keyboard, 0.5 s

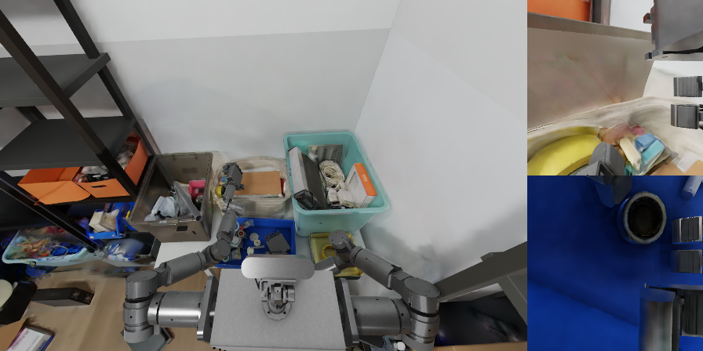R 19 1186 475, -3 100 1, -9 1 -100, 55, tips -60 -60 141, -74 -124 140, -50 -142 139, -6 -90 64. L -267 993 853, -78 61 15, -6 -30 95, 67, tips -58 74 135, -70 148 129, -49 176 130, -11 105 33. Camera 1214, -2 75 66, 100 3 0

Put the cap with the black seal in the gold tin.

R> f4 z3
